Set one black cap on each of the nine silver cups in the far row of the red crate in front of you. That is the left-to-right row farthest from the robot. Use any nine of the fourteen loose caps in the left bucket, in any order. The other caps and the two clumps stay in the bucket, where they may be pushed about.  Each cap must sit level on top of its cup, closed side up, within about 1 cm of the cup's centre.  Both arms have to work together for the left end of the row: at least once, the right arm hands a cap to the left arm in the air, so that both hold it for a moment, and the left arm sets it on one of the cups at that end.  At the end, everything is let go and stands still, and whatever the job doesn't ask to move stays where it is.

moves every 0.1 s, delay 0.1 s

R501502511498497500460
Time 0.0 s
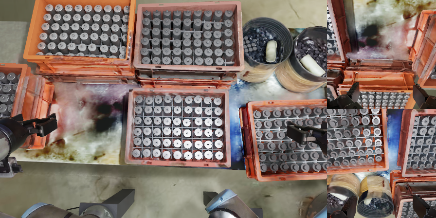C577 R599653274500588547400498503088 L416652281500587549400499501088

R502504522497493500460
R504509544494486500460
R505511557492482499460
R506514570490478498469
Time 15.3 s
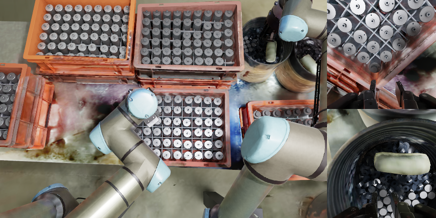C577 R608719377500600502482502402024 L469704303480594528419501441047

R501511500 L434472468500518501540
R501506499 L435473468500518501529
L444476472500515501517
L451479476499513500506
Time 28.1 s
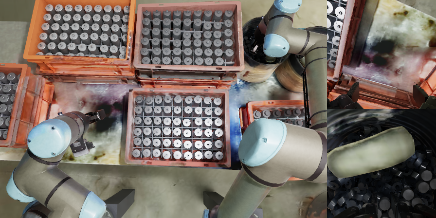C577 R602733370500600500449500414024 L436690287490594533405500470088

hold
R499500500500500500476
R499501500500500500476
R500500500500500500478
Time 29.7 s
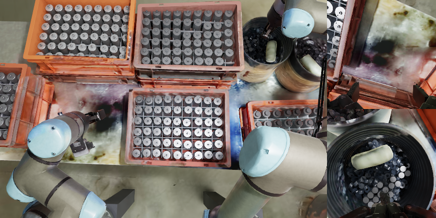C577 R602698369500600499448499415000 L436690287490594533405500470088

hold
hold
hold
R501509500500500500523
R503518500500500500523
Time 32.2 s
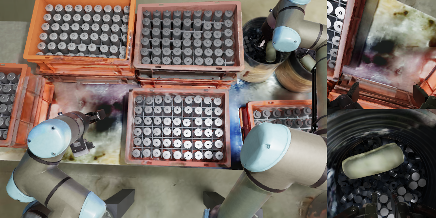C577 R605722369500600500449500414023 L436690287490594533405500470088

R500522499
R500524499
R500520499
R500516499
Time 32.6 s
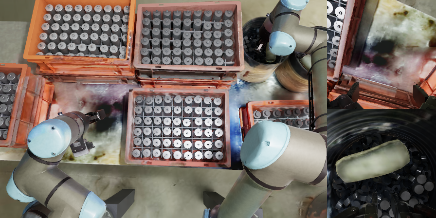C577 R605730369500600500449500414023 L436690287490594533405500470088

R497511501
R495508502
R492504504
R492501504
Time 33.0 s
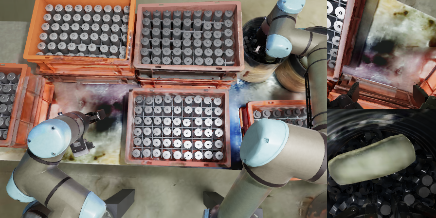C577 R604733370500600500449500414023 L436690287490594533405500470088

R494500503
R497500501
hold
hold
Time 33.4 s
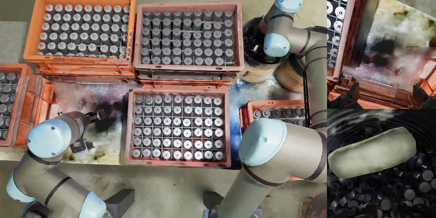C577 R602733371500600500449500414023 L436690287490594533405500470088

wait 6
R500500500500499500477
R500500500500499500477
R500500500500499500478
R500500500500500500483
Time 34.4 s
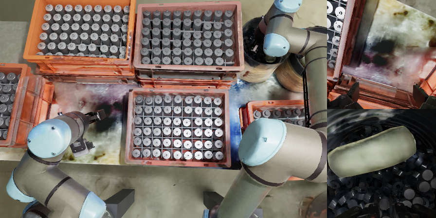C577 R602733371500600500449500414017 L436690287490594533405500470088

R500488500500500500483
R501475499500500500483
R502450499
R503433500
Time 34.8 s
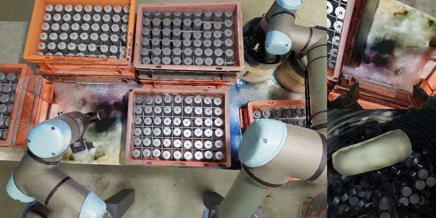C577 R602726370500600500449500414017 L436690287490594533405500470088

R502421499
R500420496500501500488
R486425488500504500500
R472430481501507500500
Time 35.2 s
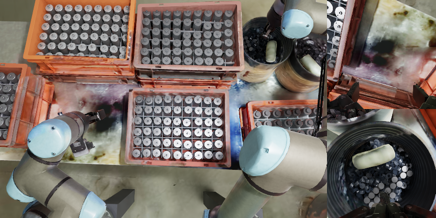C577 R602698369500600499448499415000 L436690287490594533405500470088

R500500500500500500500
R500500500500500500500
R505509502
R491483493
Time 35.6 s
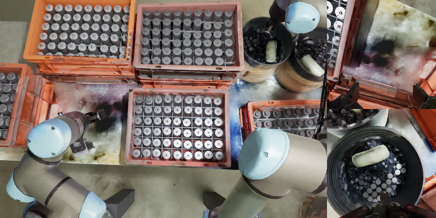C577 R598693367500600499446499416000 L436690287490594533405500470088

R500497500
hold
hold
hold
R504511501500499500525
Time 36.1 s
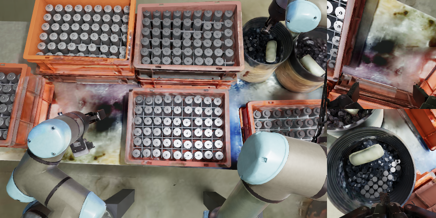C577 R598693367500600499446499416000 L436690287490594533405500470088

R507523502500497500525
R512544504500495500524
R515556505500493500512
R516559505500493500500
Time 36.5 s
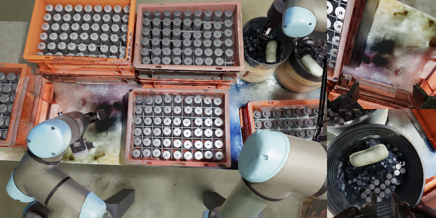C577 R601705368500600500451500413026 L436690287490594533405500470088

R515553505500494500500
R511540503500496500500
R508529502500497500500
R504514500
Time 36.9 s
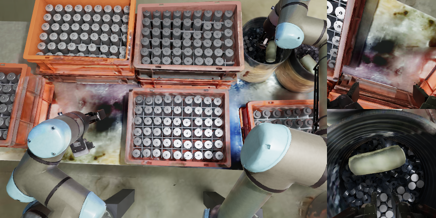C577 R605720370500600500456500410026 L436690287490594533405500470088

R502507500
R501502500
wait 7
R499508500
R499515500
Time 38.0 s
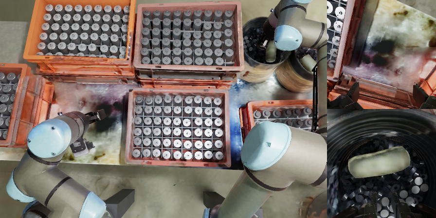C577 R606722370500600500457500410026 L436690287490594533405500470088

R499523499
R499524499
R500521500
R500516500
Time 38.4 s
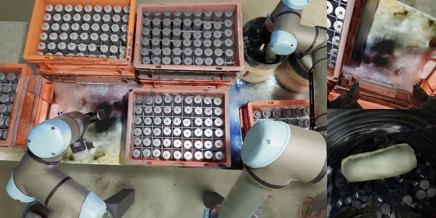C577 R606730370500600500457500410026 L436690287490594533405500470088

R497511501
R493508502
R491504504
R490501505
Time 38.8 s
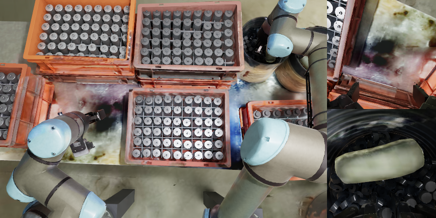C577 R604734370500600500457500410026 L436690287490594533405500470088

R490500505
R490500504
R493500503
R497500501
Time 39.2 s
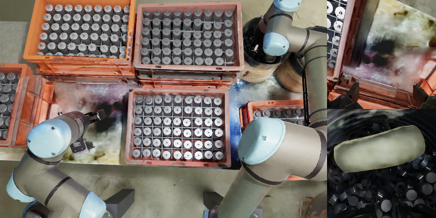C577 R602734372500600500457500410026 L436690287490594533405500470088

hold
hold
hold
hold
R499500500500500500475
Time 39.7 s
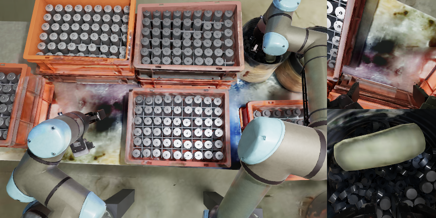C577 R602734372500600500457500410026 L436690287490594533405500470088

R499499500500500500475
R499499500500500500476
R499499500500500500483
R499499500500500500483
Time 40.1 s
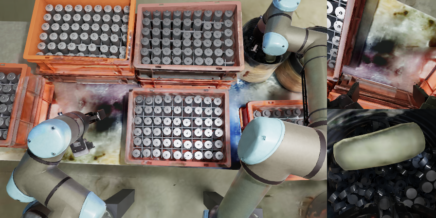C577 R601734372500600500457500410017 L436690287490594533405500470088

R500499500500500500483
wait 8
R501488500
R501476500
R502451499
R503437499
R502424497
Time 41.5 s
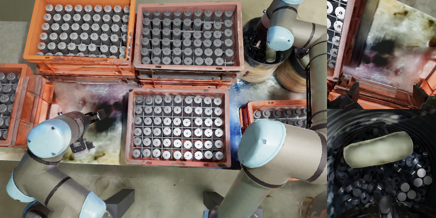C577 R602719372500600500457500410017 L436690287490594533405500470088

R499423496
R485427487500504500490
R472433480500507500490
R452452470500511500490
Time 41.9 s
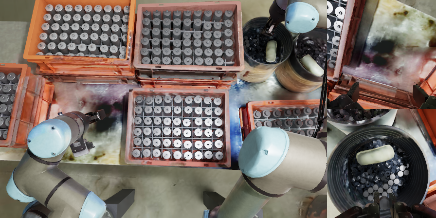C577 R598692368500600500453500412017 L436690287490594533405500470088

R442466465500512500490
R433487460500514500490
R432494460500514500490
R430501460500515500490
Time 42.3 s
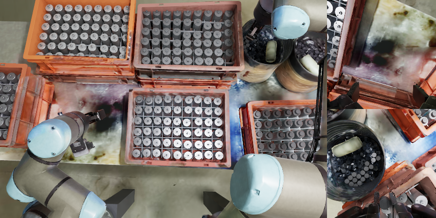C577 R575683354500600500439500421017 L436690287490594533405500470088

R431500460500515500490
R431501460500515500490
R431501460500514500490
R431501460500514500490
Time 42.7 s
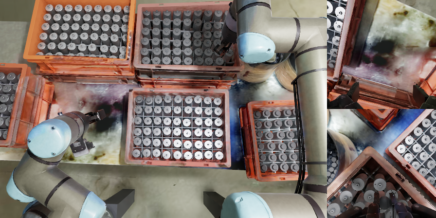C577 R550683340500600500425500434018 L436690287490594533405500470088

R431501460500514500490
R431501459500515500490
R431502459500514500490
R433511461500514500490
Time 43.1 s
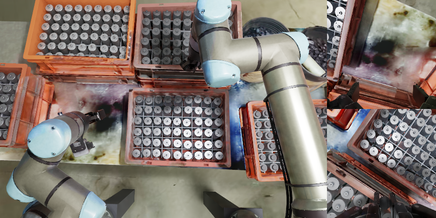C577 R525683325500600500414500449017 L436690287490594533405500470088

R434520463500514500490
R442539469500512500490
R449552474500510500490
R467569485499506500490
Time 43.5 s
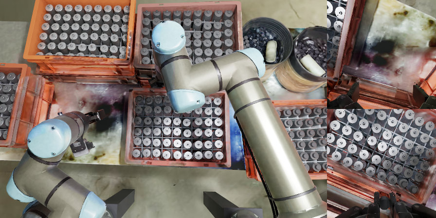C577 R503694313500600501407500462017 L436690287490594533405500470088

R478575492499505500490
R491571499
R494563501
R498547502
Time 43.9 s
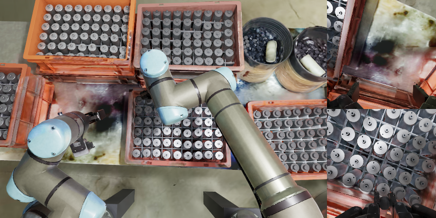C577 R497719312500600500406500467017 L436690287490594533405500470088

R499536501
R499524499
R500520499
R500511499
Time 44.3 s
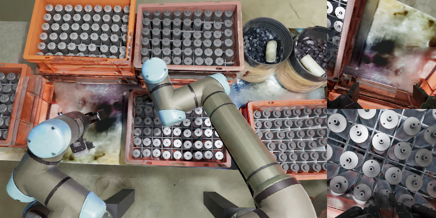C577 R497729313500600500406500467017 L436690287490594533405500470088

R500506499
R500503499
R500503499
R500503499
R500503499
R500503499
hold
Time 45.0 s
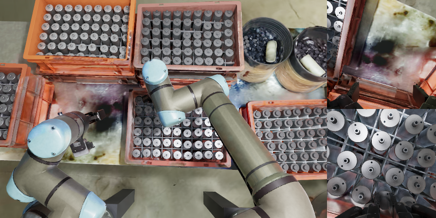C577 R497730312500600500406500467017 L436690287490594533405500470088

hold
hold
hold
R499500500500500500514
R499499500500500500506
